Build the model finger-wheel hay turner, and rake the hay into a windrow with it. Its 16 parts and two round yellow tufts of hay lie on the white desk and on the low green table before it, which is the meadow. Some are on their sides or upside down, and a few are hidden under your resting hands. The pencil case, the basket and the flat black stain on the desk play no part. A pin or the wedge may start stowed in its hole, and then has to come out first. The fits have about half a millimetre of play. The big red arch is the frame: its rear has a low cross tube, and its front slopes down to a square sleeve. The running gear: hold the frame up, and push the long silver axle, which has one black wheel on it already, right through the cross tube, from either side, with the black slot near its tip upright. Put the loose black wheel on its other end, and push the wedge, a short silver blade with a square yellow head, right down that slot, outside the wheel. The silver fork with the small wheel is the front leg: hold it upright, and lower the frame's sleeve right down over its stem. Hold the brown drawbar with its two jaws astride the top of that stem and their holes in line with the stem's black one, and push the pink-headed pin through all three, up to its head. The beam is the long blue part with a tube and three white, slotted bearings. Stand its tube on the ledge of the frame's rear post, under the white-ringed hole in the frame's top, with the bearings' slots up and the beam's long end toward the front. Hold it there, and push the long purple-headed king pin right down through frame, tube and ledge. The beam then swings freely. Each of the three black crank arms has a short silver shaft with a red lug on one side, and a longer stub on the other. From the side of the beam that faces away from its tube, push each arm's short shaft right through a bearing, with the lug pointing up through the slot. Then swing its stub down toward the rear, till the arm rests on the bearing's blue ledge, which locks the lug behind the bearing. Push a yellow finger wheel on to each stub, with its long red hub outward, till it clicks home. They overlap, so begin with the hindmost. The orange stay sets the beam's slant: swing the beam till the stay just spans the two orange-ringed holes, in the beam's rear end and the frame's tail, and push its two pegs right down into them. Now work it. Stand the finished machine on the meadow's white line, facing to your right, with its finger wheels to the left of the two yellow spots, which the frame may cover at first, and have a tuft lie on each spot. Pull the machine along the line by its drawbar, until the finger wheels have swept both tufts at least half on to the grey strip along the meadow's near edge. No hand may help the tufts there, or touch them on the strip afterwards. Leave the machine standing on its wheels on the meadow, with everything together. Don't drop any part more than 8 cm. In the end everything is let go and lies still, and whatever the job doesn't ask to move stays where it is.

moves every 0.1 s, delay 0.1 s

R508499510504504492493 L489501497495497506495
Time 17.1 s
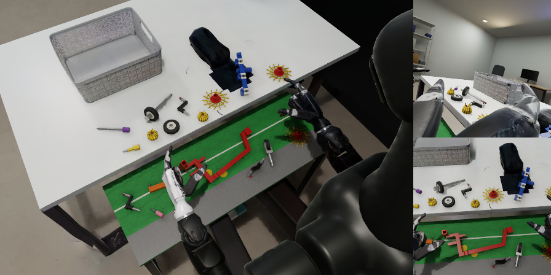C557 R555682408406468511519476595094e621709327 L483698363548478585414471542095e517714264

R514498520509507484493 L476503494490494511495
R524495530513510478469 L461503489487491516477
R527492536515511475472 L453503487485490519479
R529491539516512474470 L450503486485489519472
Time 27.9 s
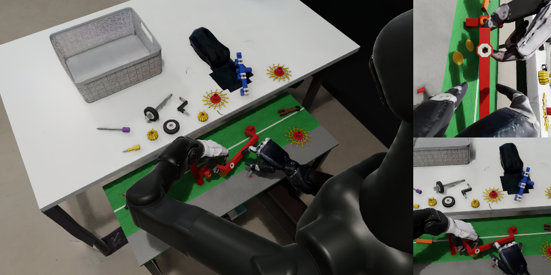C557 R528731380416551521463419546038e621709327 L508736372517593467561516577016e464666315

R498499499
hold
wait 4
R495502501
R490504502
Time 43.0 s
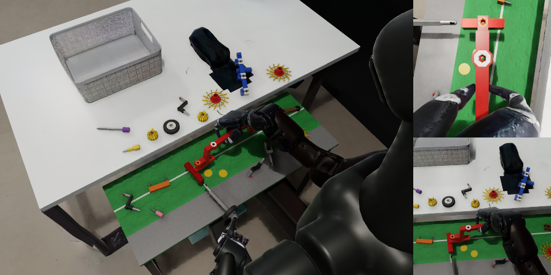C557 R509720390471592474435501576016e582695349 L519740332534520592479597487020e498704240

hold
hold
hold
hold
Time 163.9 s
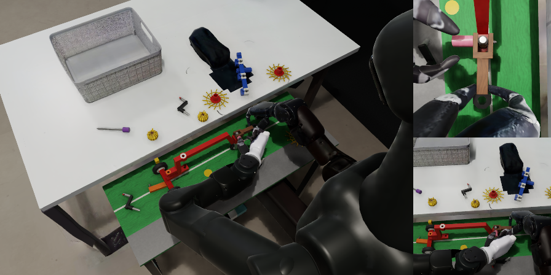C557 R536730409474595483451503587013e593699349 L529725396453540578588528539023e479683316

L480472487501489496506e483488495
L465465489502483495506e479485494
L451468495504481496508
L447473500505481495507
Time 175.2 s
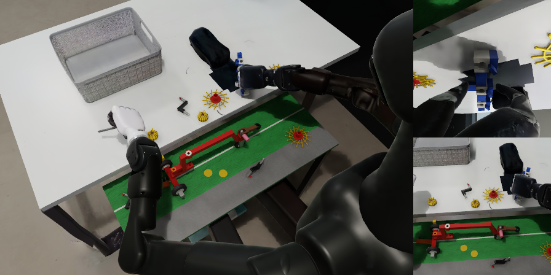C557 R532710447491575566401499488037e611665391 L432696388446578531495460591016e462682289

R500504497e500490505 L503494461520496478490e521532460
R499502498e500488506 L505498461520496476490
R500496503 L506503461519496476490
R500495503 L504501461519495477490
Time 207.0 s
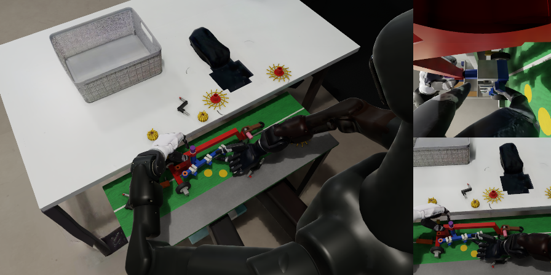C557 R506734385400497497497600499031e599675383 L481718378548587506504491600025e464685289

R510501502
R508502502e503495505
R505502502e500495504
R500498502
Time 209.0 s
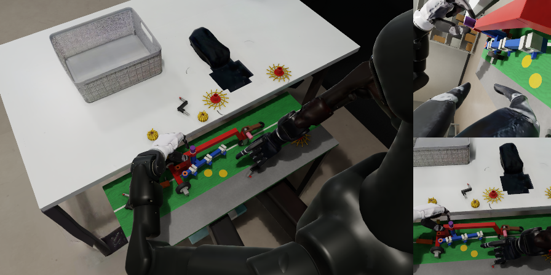C557 R523723377412525459505589546032e605652396 L481718378549587506505491599026e464685289

R514486501522480494500 L487479498
R513488502522480494500 L483469506503503510500
R513491501521481493500 L484465514506506519500
R511493501521481493505 L494470522509509524500
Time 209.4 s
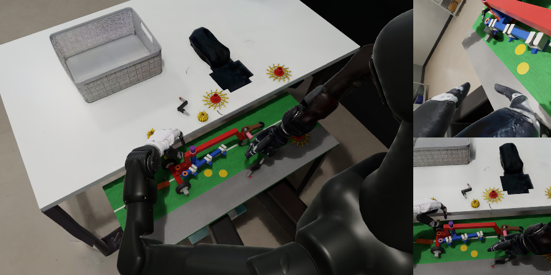C557 R530721377430549448497571570033e602641398 L477711379542591506508490599026e461680290

R510494500521480494505 L502479525509510526500
R510497499521479494505e470471495 L509488526509511526505
R510499499521479493500e465472492 L514492527509512525505
R503498499522479494500 L515496528508512525506e502487524
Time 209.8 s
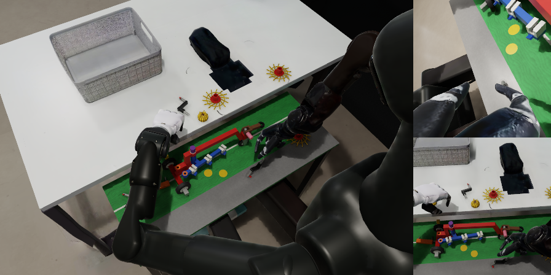C557 R539722379451571450484549586035e595632398 L475705388506599514525485596026e459674297

R501500498521478495500 L516498528508512525505e503487524
R506509498520478493500 L514500529508512526500
R507513499520479492500e463499484 L513503530509512525500
R505517499520479492500e461506481 L513508531508512525500
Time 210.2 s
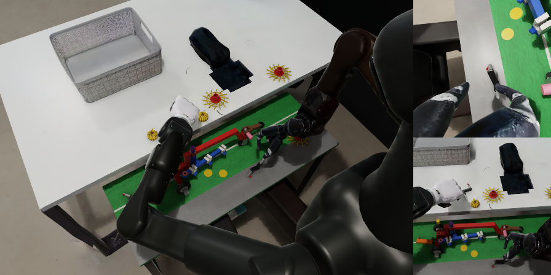C557 R543724381471589464463524590035e585628395 L479705399472592527546488588028e461671306

R500519498520478493500 L510512531507511525500
R497529499519479493500 L505517533507510524500
R499538503518480493500 L500520534507510523500
R496538496510487495500 L494521526504506514500e515497521
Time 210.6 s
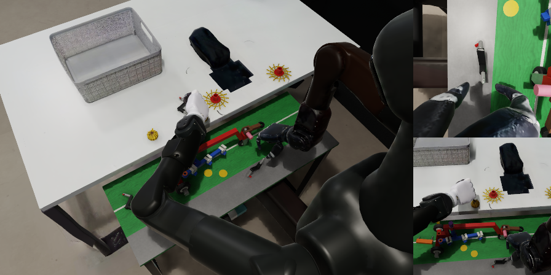C557 R545734386490599490438501578035e573634388 L481711414445570544563500578028e468671316

R495536491504493498500 L490519519501503506500e512497517
R496522491501496499500 L491509511
R501511492 L495502504
R500503495
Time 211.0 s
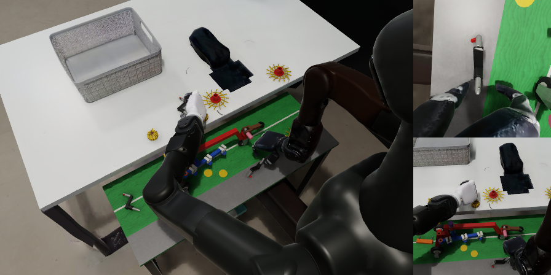C557 R544742384493600494433500575035e570643385 L478716419442567546564503577028e472671321

R500501498
R499501499 L501498501
L501498501
hold
hold
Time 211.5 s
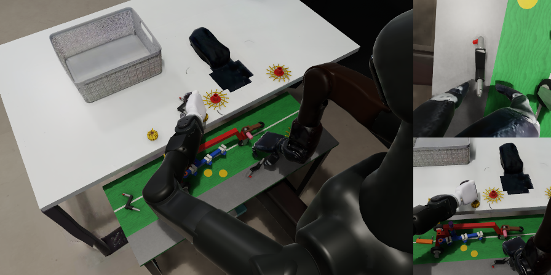C557 R544742384493600494433500574035e569643384 L478716419442567546564503576028e472671321

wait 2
L497503503
L494506506
L492507506
L495506505
L497504504
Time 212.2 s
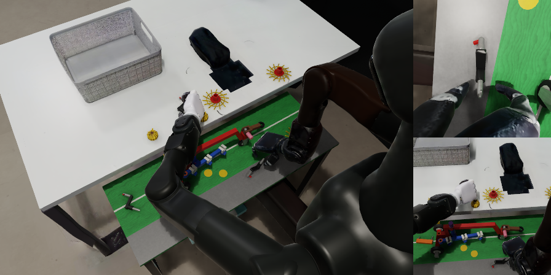C557 R544743384493600494433500574035e569643384 L476718421442567547565503576029e474671323

L496504503
L496504503
L495505504
L497504503
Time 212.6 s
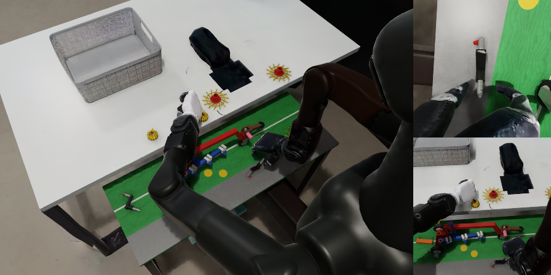C557 R544743384493600494433500574035e569643384 L475719422443567547565502576029e475671324

L499503501500499500488
L500503499500500500488
L500502499500500500476
L500502499499500500480
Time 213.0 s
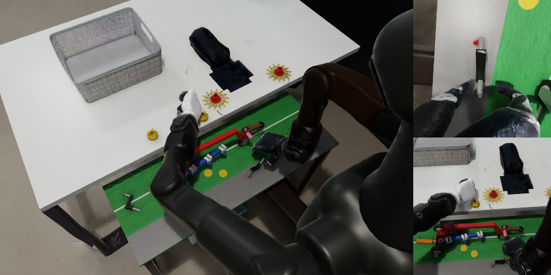C557 R544743384493600494433500574035e569643384 L475719423443567547565502576018e476671325

L499502499499499500490
L499501499500499500490
L499501499500500500490
hold
hold
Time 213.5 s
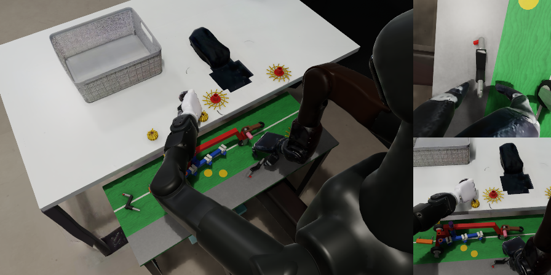C557 R544743384493600493433500574035e569643384 L474719423442567547565502576013e476671324

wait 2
L500493500
L500485500
L500481500
L498478501
L499484502
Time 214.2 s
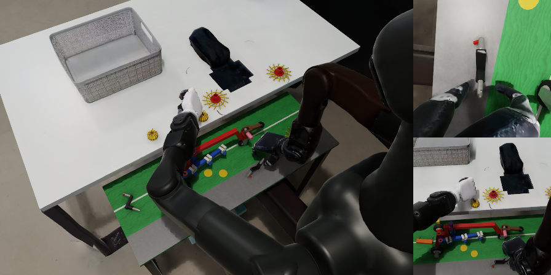C557 R544743384493600493433500574036e569643384 L475716422442567547565503576013e474669324

L499493501
hold
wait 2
L500497486499508499490
L501495473499517499490
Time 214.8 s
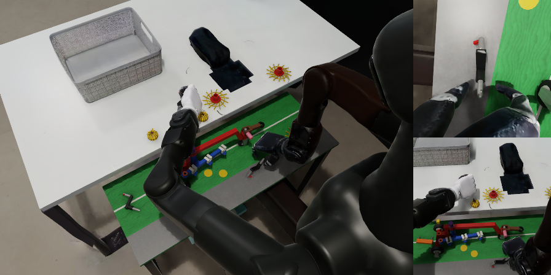C557 R544743384493600493433500574036e569643384 L476712422444567549567502574013e471667322

L495497462499522500490
L493504455498523500490
L494513466499516500490
L495518479499509501490e491495490
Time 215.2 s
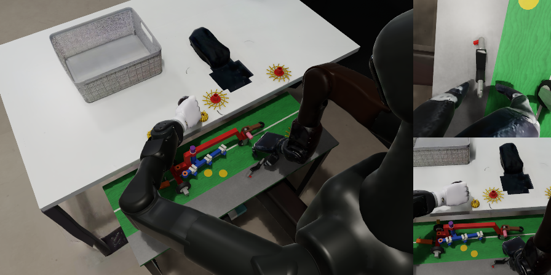C557 R544743384493600493433500574036e569643384 L475711408462568563587501550013e461664312

L500520490499505500490e499498500
L500516496
L499509502
L503509502
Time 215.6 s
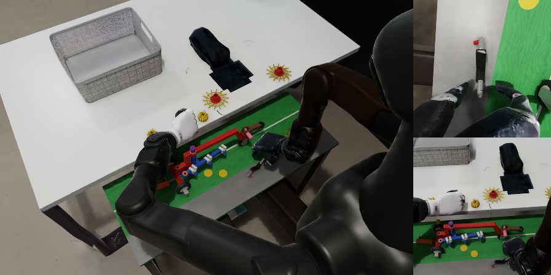C557 R544743384493600493433500574036e569643384 L474718405465569564589502546013e460664310

L503506501
L502503499
hold
hold
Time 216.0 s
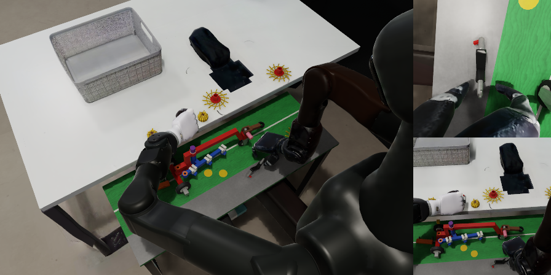C557 R544743384493600493433500574036e569643384 L475719405465568564589502546013e461665311

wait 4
L501501500500500500520
L500500500500500500520
L500500500500500500512
hold
hold
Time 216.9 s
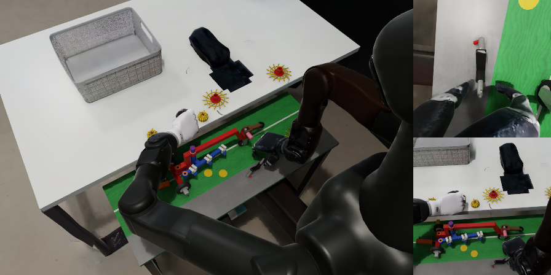C557 R544743384493600493433500574036e569643384 L475719405465568564589502546023e460665310

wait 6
L504493493
L508485486
L502485474499496498500
L494488466498492496500
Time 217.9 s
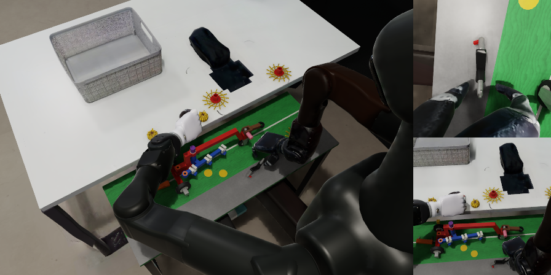C557 R544743384493600493433500574036e569643384 L478716402465568565589501546023e458663307

L492493464498492496500
L489499465498491495505
L485504465497489494505
L481507464496488494500
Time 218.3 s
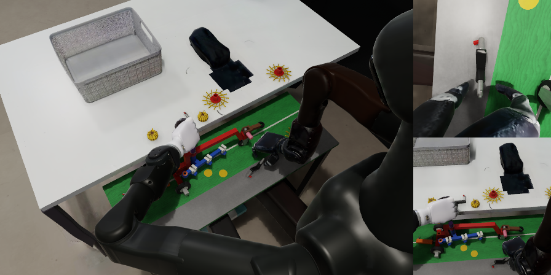C557 R544743384493600493433500574036e569643384 L475713389463572559583497556024e452662295

L486506474497492496500
L485508476498492497505
L482509473497489496505
L480513467496488495500
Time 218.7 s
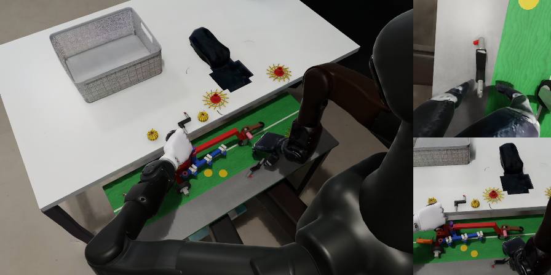C557 R544743384493600493433500574036e569643384 L470716379460576551575494566026e449662285

L483510476497492497500
L483512477497492497505
L480512475497490496505
L478516470496488496500
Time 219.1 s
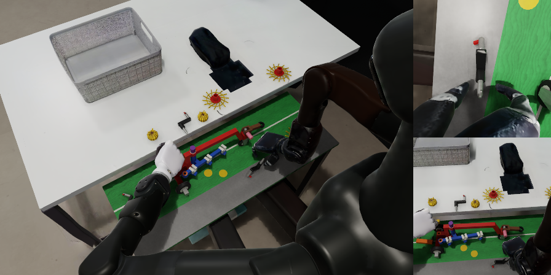C557 R544743384493600493433500574036e569643384 L463720369459580544566493575027e448662277

L482513477496491498500
L483514479496492498500
L480515478497490497500
L476518474496489497500
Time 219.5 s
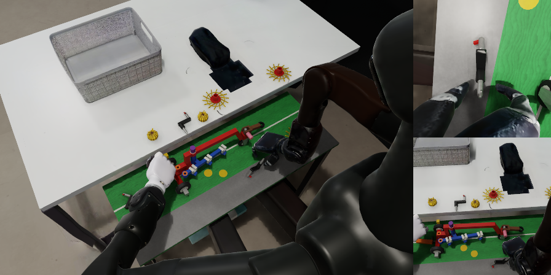C557 R544743384493600493433500574036e569643384 L457725361457583535556494583028e448663270

L482515479497492498500
L482515482497492498500e504508487
L480518481497491498500
L477523477496490498500
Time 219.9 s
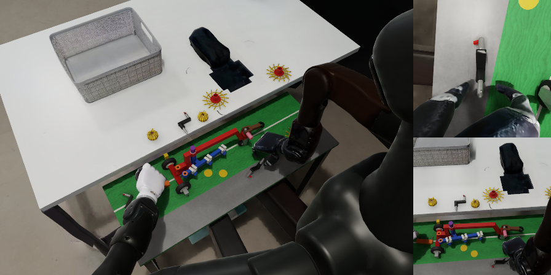C557 R544743384493600493433500574036e569643384 L448730353455585526545496589028e449664265

L485519482497493498500
L487517487498495498500
L487516491498495498500
L487516491497495499500
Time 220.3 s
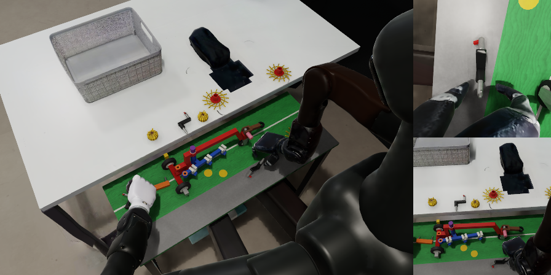C557 R544743384493600493433500574036e569643384 L442737346455587519537499593028e450667262

L490513493498496499500e506511497
L494509495499497499500e505510496
L496509497
L496509498
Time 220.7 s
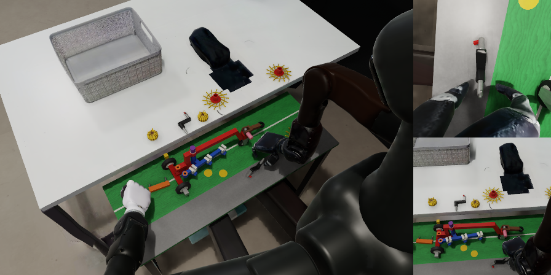C557 R544743384493600493433500574036e569643384 L438742344455588515532501595028e452670262

L496508500
L497508500
L497508500
L497508500500499499500
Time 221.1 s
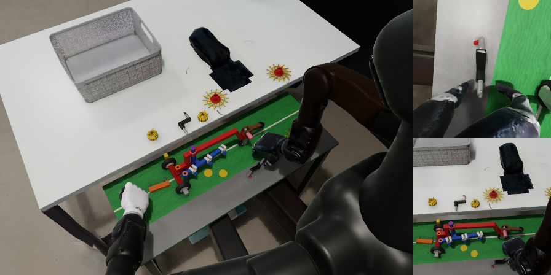C557 R544743384493600493433500574036e569643384 L436744344455588515532500595028e453671263

L497506500
L500503500
hold
hold
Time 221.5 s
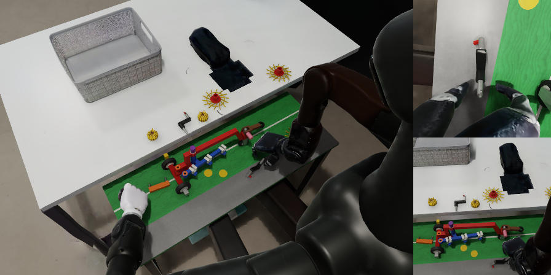C557 R544743384493600493433500574036e569643384 L435746344455588514531500595028e453673264

hold
L498506501
L496510502
L495510503
L496507503
L497505503
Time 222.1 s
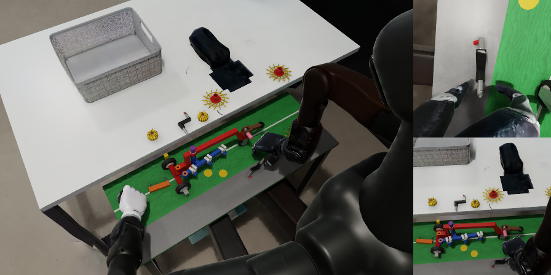C557 R544743384493600493433500574036e569643384 L434750344456589514530501595028e454675265

L497505504
L497505503
L498504502
L498503502500501501488
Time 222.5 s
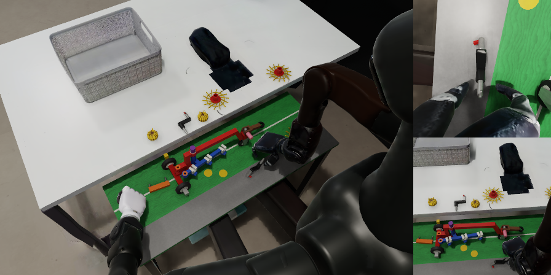C557 R544743384493600493433500574036e569643384 L432752344456589514530500595028e455676267

L500504502499500501488
L501504501499500500476
L500503500499500500481
L500501499499500500490
